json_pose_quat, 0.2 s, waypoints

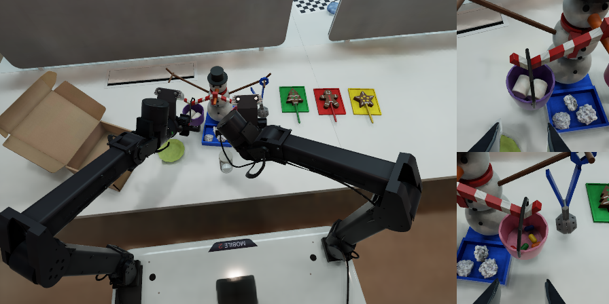R 346 -81 198, 81 -8 -58, -8 -100 1, 35. L 390 112 202, 78 -26 -57, -32 -95 0, 34. Camera -101 5 824, 49 -3 -87, -11 -99 -2
{"right": {"position": [0.346, -0.081, 0.198], "rotation": [0.025, 0.887, -0.035, 0.459], "gripper": 0.035}, "left": {"position": [0.390, 0.112, 0.202], "rotation": [0.075, 0.875, -0.147, 0.456], "gripper": 0.034}}

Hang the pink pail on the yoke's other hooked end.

{"done": true}
